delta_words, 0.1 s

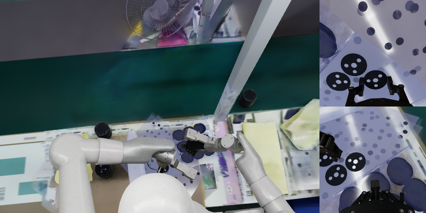R 90 1268 345, -73 67 15, 20 0 98, 0. L -6 1279 251, 0 100 0, -39 0 -92, 45. Camera 1293, -2 92 40, 100 2 0

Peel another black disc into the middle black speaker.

R down 2 near 1 tipaway 0 L tipaway 0 close 6
